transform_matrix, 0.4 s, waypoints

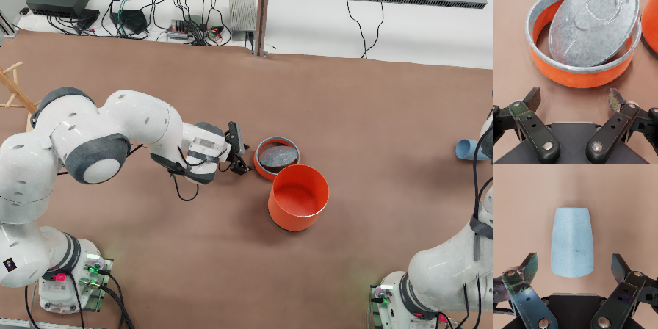R 549 -871 121, -1 0 -100, -100 1 1, 84. L 430 -2 25, 18 -68 -71, -97 -25 0, 84. Camera -141 -20 1124, 45 2 -90, 10 -100 2
right matrix: -0.010 -1.000 -0.013 0.549 -1.000 0.010 -0.002 -0.871 0.002 0.013 -1.000 0.121; gripper: 0.084
left matrix: 0.181 -0.967 0.179 0.430 -0.683 -0.255 -0.685 -0.002 0.708 0.002 -0.706 0.025; gripper: 0.084

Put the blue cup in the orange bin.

right matrix: -0.001 -1.000 -0.008 0.552 -1.000 0.001 0.002 -0.880 -0.002 0.008 -1.000 0.114
left matrix: 0.182 -0.967 0.179 0.430 -0.682 -0.255 -0.685 -0.002 0.708 0.002 -0.706 0.025
